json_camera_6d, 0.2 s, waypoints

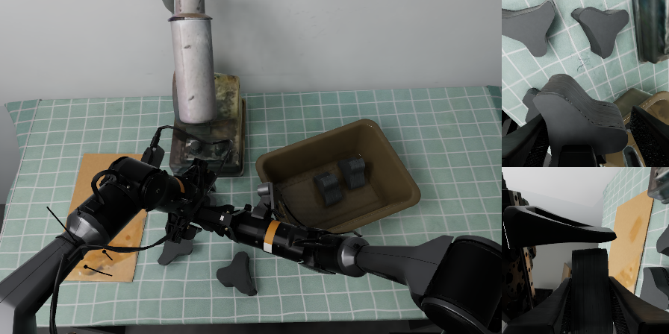R -85 86 716, -92 -22 33, 27 27 92, 33. L -91 75 728, 24 28 93, 31 -93 20, 72. Camera 853, -3 -45 -89
{"right": {"position": [-0.085, 0.086, 0.716], "rotation": [0.292, -0.937, 0.192, 0.265, 0.272, 0.925], "gripper": 0.033}, "left": {"position": [-0.091, 0.075, 0.728], "rotation": [-0.920, -0.242, 0.308, 0.310, -0.931, 0.195], "gripper": 0.072}}

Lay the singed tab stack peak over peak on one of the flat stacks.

{"right": {"position": [-0.085, 0.086, 0.716], "rotation": [0.293, -0.937, 0.192, 0.264, 0.272, 0.925], "gripper": 0.028}, "left": {"position": [-0.093, 0.078, 0.730], "rotation": [-0.920, -0.241, 0.308, 0.311, -0.928, 0.206], "gripper": 0.050}}
